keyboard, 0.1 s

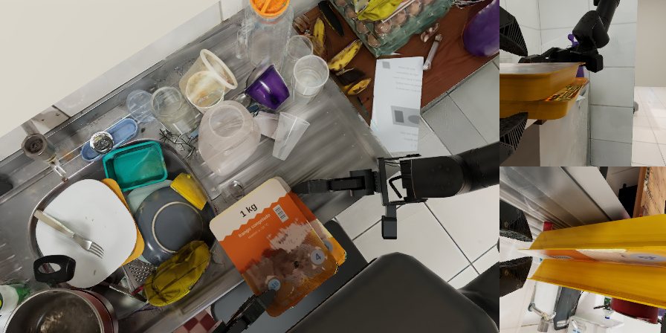R 104 924 126, -97 23 -6, -22 -96 -17, 21. L 45 906 -88, 71 19 68, -14 98 -13, 70. Camera 970, 0 98 19, 100 0 0

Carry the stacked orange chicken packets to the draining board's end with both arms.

R> a1 x1 L> d1 w1
